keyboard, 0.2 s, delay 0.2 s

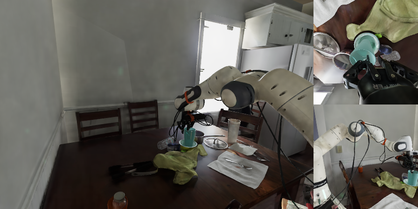R 224 433 1066, 0 98 18, -95 6 -31, 38. Camera 586, 1 21 98, 100 -3 0

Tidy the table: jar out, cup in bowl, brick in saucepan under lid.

> x4
